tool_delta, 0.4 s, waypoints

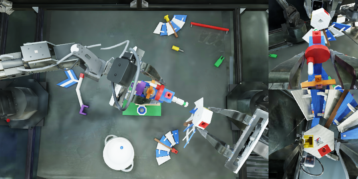R 175 422 -38, -74 47 47, -42 23 -88, 50. L 56 426 32, 89 27 -37, -39 2 -92, 42. Camera 694, -2 100 9, 100 2 0

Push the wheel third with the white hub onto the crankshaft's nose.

R497501502502498496458 L500500500500500500458
